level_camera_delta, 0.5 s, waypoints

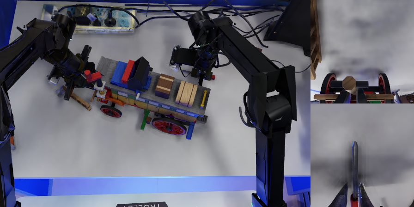R 196 843 450, 7 100 4, 24 -6 97, 16. L -130 807 383, 48 87 -14, 29 0 96, 10. Camera 856, 5 92 38, 100 -6 0

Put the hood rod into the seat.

R499500503501500500484 L500500500500500500490
